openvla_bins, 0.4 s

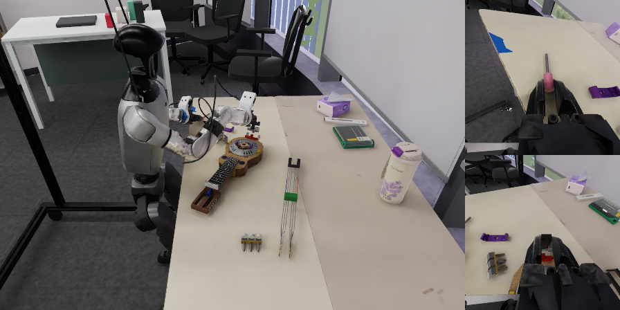R 79 -139 1279, 40 -6 91, 90 23 -38, 16. L -147 -162 1494, 58 -1 82, 82 3 -58, 15. Camera 768, 0 -81 -59

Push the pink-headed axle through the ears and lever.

128 128 128 128 128 128 0 160 119 108 138 162 160 0
